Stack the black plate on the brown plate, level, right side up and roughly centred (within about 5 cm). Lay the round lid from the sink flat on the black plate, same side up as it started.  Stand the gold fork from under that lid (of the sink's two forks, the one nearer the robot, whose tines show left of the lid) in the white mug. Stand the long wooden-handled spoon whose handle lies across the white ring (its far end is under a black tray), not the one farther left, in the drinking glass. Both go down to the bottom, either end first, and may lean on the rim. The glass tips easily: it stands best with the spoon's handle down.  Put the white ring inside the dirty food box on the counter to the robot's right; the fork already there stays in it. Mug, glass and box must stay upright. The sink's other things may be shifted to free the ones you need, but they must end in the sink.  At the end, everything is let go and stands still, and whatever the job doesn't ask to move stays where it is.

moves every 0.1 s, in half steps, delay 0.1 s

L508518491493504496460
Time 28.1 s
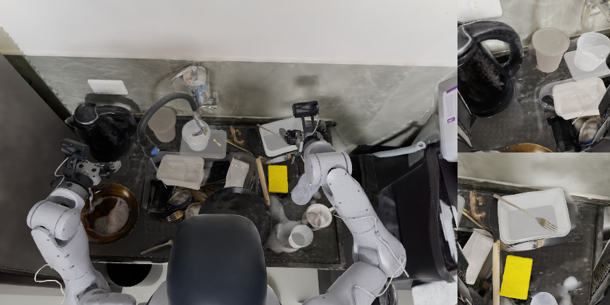C565 R557726380490558581599499513122e607732283 L412717359526529592596502472121e396765257

L518534481484510494460
L530560468474516491460e465486458
L535576459466522487460e455480444
L537596450459524487462
L541600448456524487477
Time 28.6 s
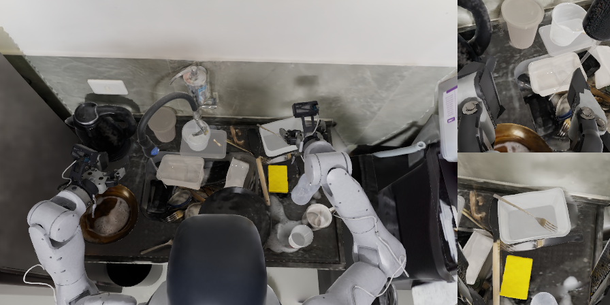C565 R557726380490558581599499513121e607732283 L419729351542544580591488459056e391763251

L548598449456526484492e467478459
L551594451456526484500e458468460
L553596453452524486500
L560590456453522484500
L569582461453520481500e472472505
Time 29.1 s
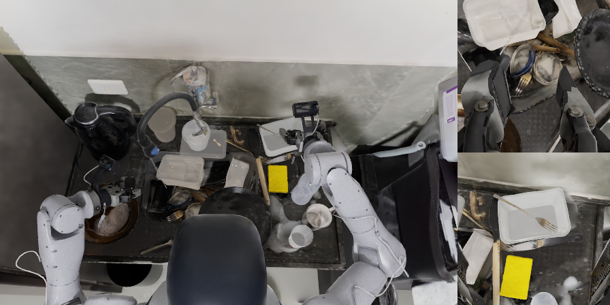C565 R557726380490558581599499513121e607732283 L432753339563561547577458451041e385759244

L575574466453518481500e466464516
L577574470450516485500
L583564476452516483500
L589556481452514483500e508496559
L592552483450514482500e511496561
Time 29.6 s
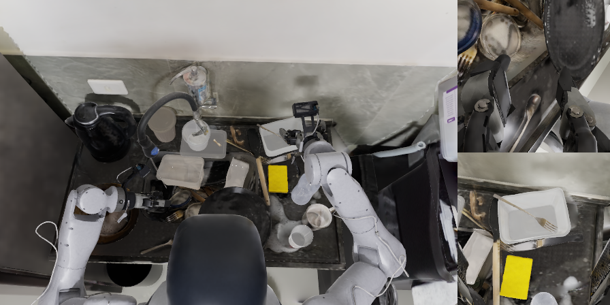C565 R557726380490558581599499513121e607732283 L452770331578562510561428466041e383756251

L582558486459512487500
L580560486468508489500
L560548490484504494500
L539538494e495492512
L517518498e484482507
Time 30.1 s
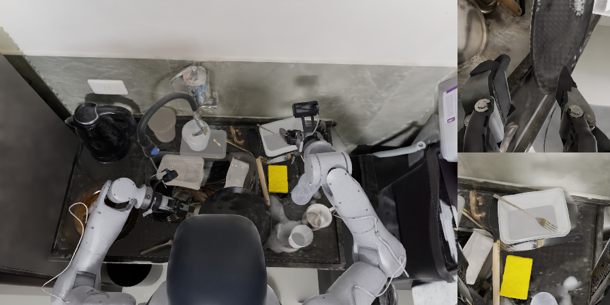C565 R557726380490558581599499513121e607732283 L470783328584553489551416483041e389759261

L503510497
hold
hold
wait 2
L517510498
L534520497
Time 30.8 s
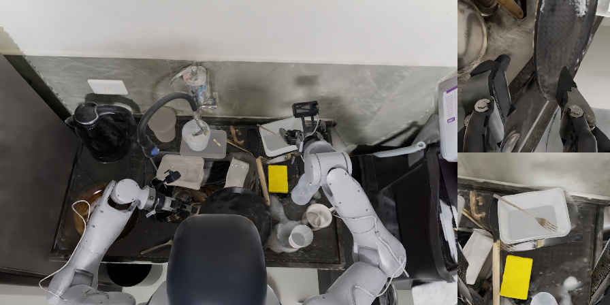C565 R557726380490558581599499513121e607732283 L472785327584554489552416483041e387757262

L548530493
L552532491e507500514
L546528492e502494517
L533524491
L518512497
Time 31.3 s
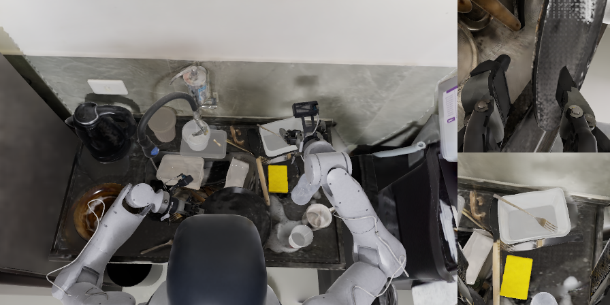C565 R557726380490558581599499513121e607732283 L483792326584554489552416484041e390759264

L507504498
hold
hold
L500502500500500500460
L500502500500500500460
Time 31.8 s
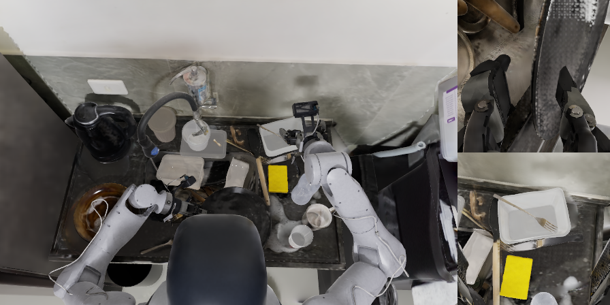C565 R557726380490558581599499513121e607732283 L485792326584553488551416483034e391759264

L500502500500500500472
L500504500500500500489
L500504500500500500489
L500504500499500502489
L498504499
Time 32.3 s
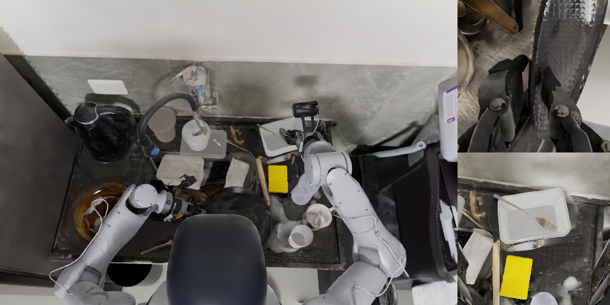C565 R557726380490558581599499513121e607732283 L485792326584553488551416483012e391759264

hold
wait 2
L497476500498498493490
L497450500496494486490
L459430489499486486490
L423426477501478490491
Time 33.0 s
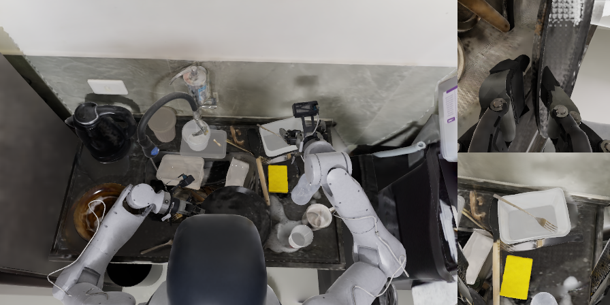C565 R557726380490558581599499513121e607732283 L483787325587549490547413487009e388757261

L388440466503472497492
L378448458504472501492
L371460455503468503492
L371462455503464503492
L372472453502456501492e508444337
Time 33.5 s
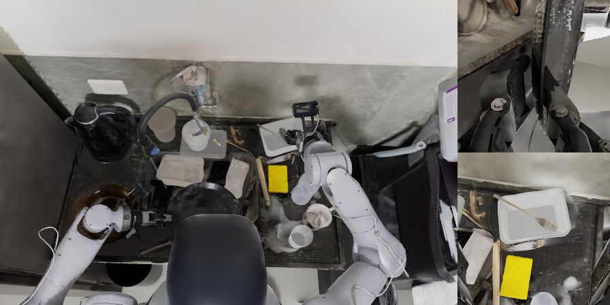C565 R557726380490558581599499513121e607732283 L454775318587548514549413498009e373742234

L367474454503448500492
L370480456503440497492
L383486462504440495492
L400490466505442494492
L408492470505442494492
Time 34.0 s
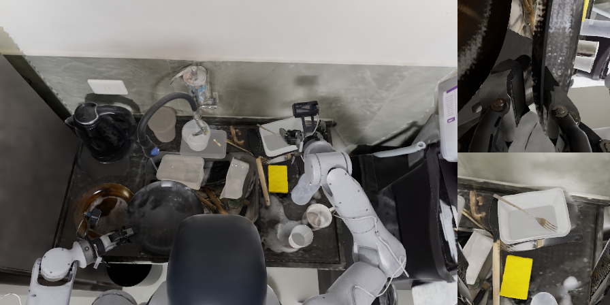C565 R557726380490558581599499513121e607732283 L421773308568547556543412521009e390736195

L412494471505444494492e613504425
L415494473505444494492e613506440
L416494476507442495492
L417494475507442495492
L424494476507448495492
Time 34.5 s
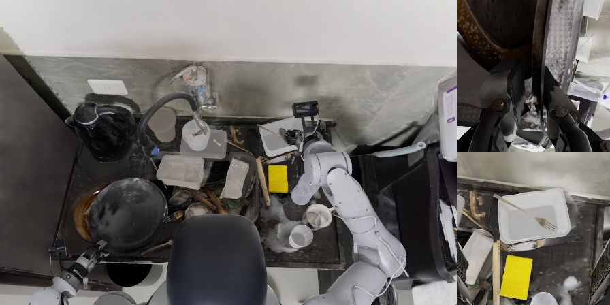C565 R557726380490558581599499513121e607732283 L400774301537543582526410536009e413736180

L431492479507454495492
L451488487507466495492
L465488492505476497492
L487486500504490498492
L499484504
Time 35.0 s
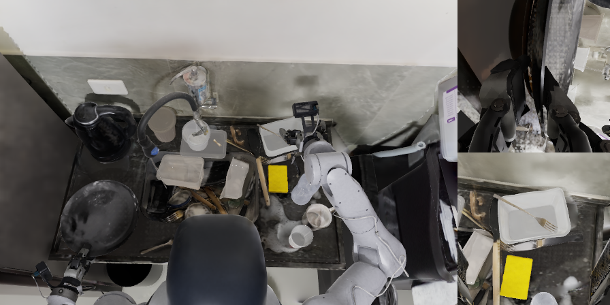C565 R557726380490558581599499513121e607732283 L385775296510542590511409541009e428737177

L504484508e507510504
L502486507e507510504
L502484507507500501492
L501486506
L502490504
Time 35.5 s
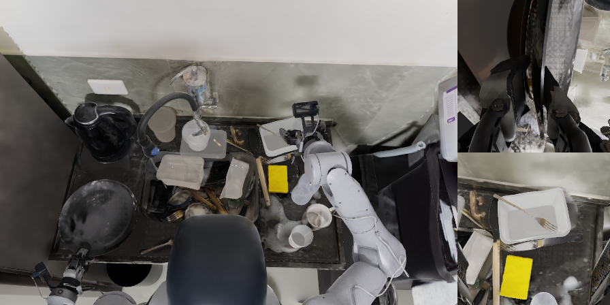C565 R557726380490558581599499513121e607732283 L385774296510541591511409540009e429738177

L502494504
L502496501
hold
hold
hold
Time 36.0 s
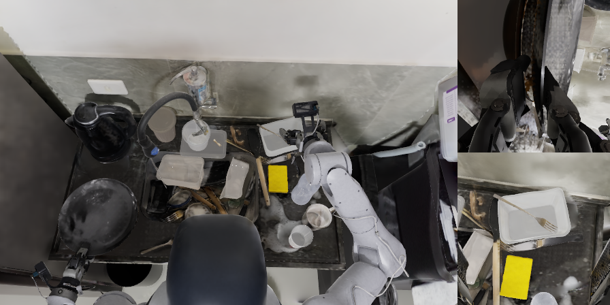C565 R557726380490558581599499513121e607732283 L385773297510539591511408538009e430738177

hold
L500510500
L500522500
L500532500
L500532500
L500520500
L500512500
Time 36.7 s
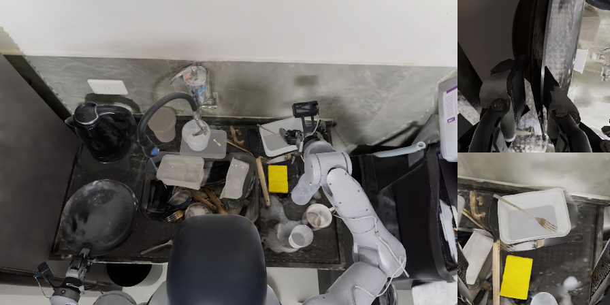C565 R557726380490558581599499513121e607732283 L385778297510538592511408537008e430740178

L500508497
L500508497
L500508497
L500508497
L500508497
L500506497
L500506497
L500504497
L500504497
hold
L498500493498500499527
L497496487498502499527
L494484464500504500521
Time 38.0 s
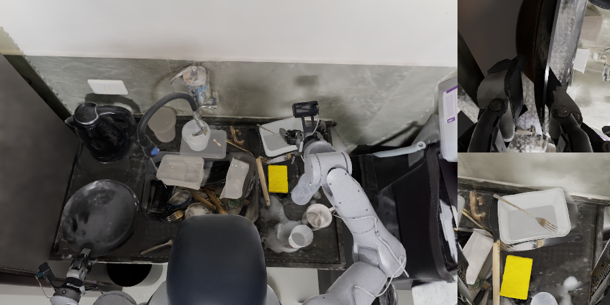C565 R557726380490558581599499513121e607732283 L385779296511540591510408539030e430738177

L492472444502506501505
L490474440500504503500
L491476448500504503500
L495484472
L495494491
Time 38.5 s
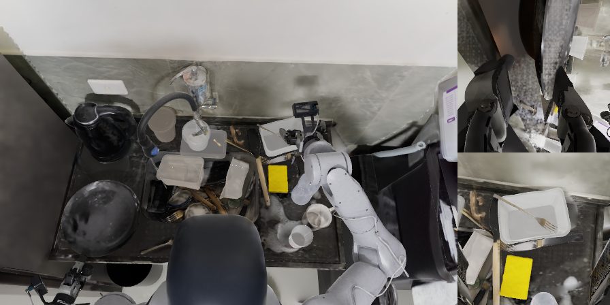C565 R557726380490558581599499513121e607732283 L385774284515540591512408538034e433732174

L499496502
L499496502
L499494502
L500494503
L500496503
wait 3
L506474499500506500540
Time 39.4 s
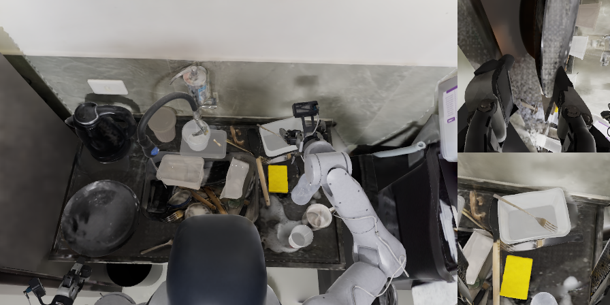C565 R557726380490558581599499513121e607732283 L384774284515540591513408538034e432731174

L511452499500510500540
L528430523494522492540
L543416549490532484540
L558412574487540478540
L560418587482542475528
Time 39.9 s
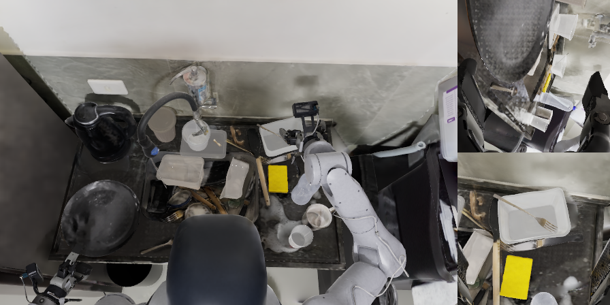C565 R557726380490558581599499513121e607732283 L391758291534541585509409540100e420728175

L571430596484542482512e339514577
L577442598487542487500e350524601
L588468597491538498500
L597494596495534509500
L606520586497530519500
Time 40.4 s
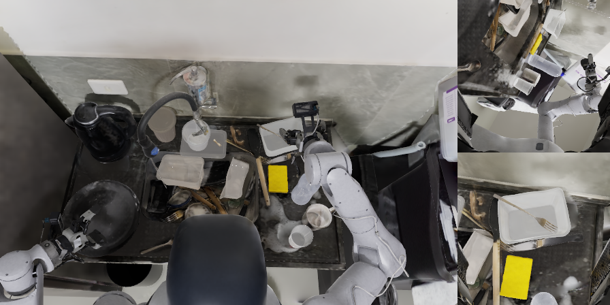C565 R557726380490558581599499513121e607732283 L410745314563545563514414548120e384728196

L609538578500528528500
L611554567502526535500
L611562561504524539500
L608572551501526543500
L605578543498530546500
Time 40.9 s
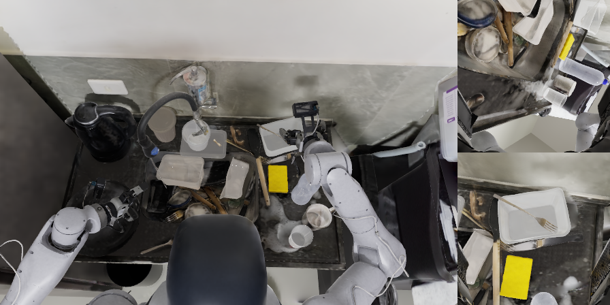C565 R557726380490558581599499513121e607732283 L436757334559562551547422541120e366717229

L592582530495532550500
L580584520492530550500
L569582508489530551500
L562580500487532549500e608416661
L556574492487532547500e620438637
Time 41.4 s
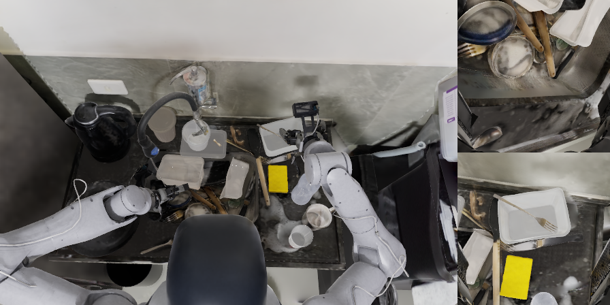C565 R557726380490558581599499513121e607732283 L457776340539586534583452527120e374688275

L547572487486530548500
L544570485484528547500
L547568484483530546500
L541564485485528542500
L539558488489524538500e651496550
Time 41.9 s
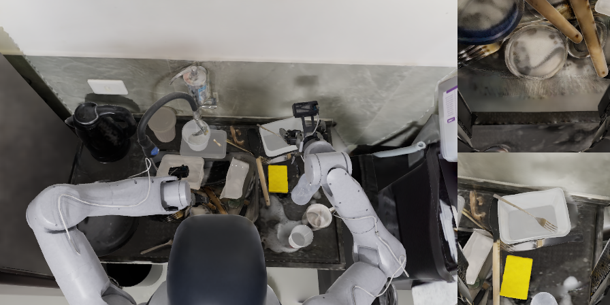C565 R557726380490558581599499513121e607732283 L468793337506599515599492507120e405680301

L529544490491518526500e627492528
L515530497495514522500
L502512504498506512500
L502506501
L496502502
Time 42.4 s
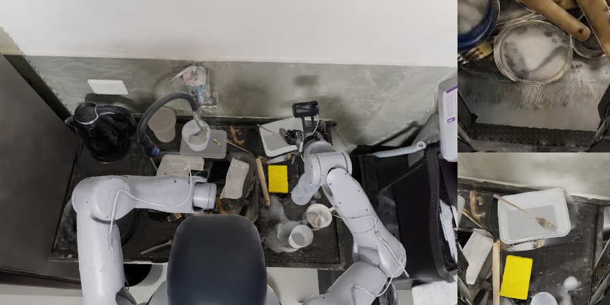C565 R557726380490558581599499513121e607732283 L474801335490599509599510494120e428680308

hold
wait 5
L498518490500500500486
L498534480500500500486
L496556468497498500490e522524511
L494568466e529530512
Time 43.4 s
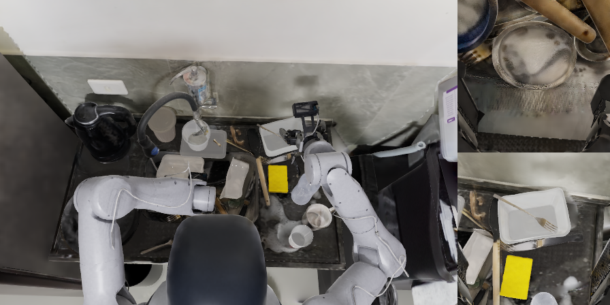C565 R557726380490558581599499513121e607732283 L474806333490599510599510495107e429683309

L488564480
L491556495
L495542503
L497530500
L500514500e518502500
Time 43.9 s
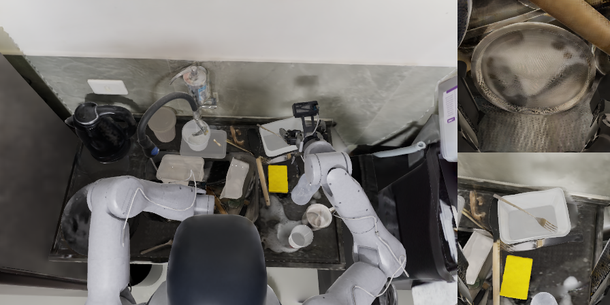C565 R557726380490558581599499513121e607732283 L472819330490599509599511495106e433690311

L500506500e517496498
L497504500
L497504500
L497502497
L497502497
L497502497
L497502497
L498502499500500500480
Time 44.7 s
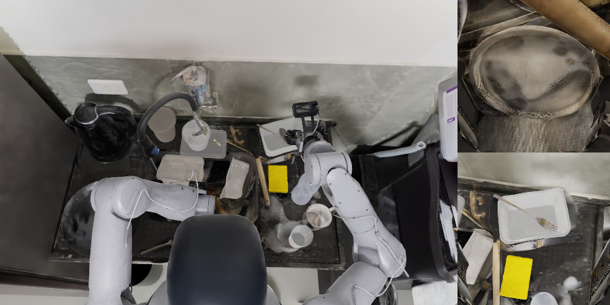C565 R557726380490558581599499513121e607732283 L472820331490599509599511495108e435690311

L498502499500500500480
L498502499500500500481
L498502499500500500481
L498502499500500500481e515492497
Le517492498
hold
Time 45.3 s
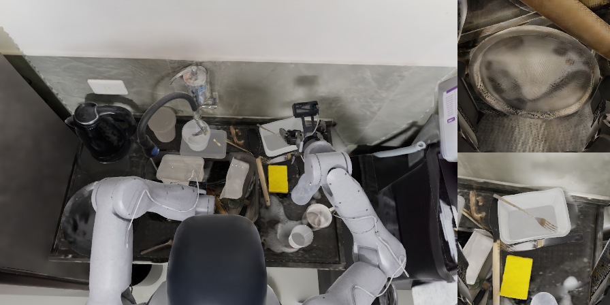C565 R557726380490558581599499513121e607732283 L472820331490599509599510495107e436689311

L498500499
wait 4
L496478502
L492454504
L490416512
L489392519
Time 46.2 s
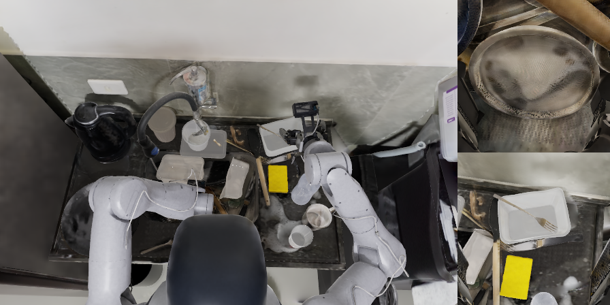C565 R557726380490558581599499513121e607732283 L471814331490599508599511495107e435683309

L478374520503502500490
L466368516
L444376498503506500490
L425386484504508498490
L408400470501510498490
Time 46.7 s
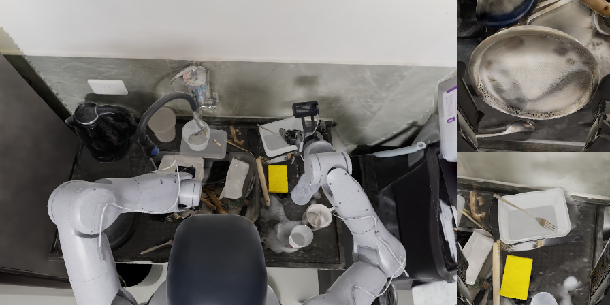C565 R557726380490558581599499513121e607732283 L462785332490599509599510491107e424662296

L400410466501510498490
L388430466501510498490e400460395
L379444470503508497490e398478391
L374466473501508496490
L369480479501508498490
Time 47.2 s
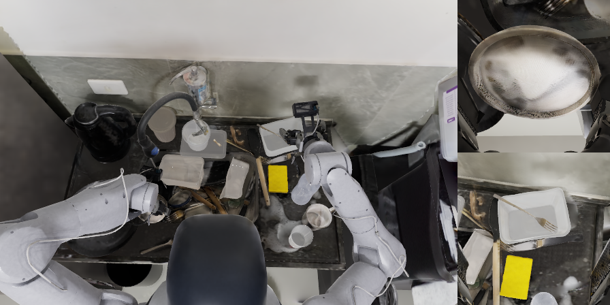C565 R557726380490558581599499513121e607732283 L434767324493599510598509481107e402650272

L365498484501506498490
L364510488501504498490e432528432
L374514488500504497490e440532444
L390512491500504497490
L417508496
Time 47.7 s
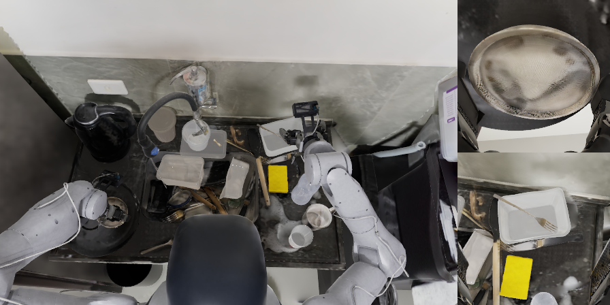C565 R557726380490558581599499513121e607732283 L402768320495599510596507472107e387654255

L442506498501500498490
L473502501e487510487
L490498502
hold
hold
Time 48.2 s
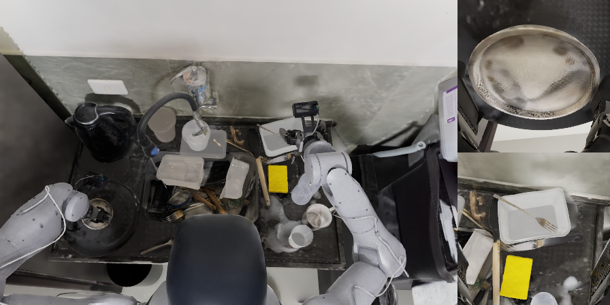C565 R557726380490558581599499513121e607732283 L392769319496599510596506472107e384656252

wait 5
L500512500
L500526500
L500534497
L501536496
L500532497
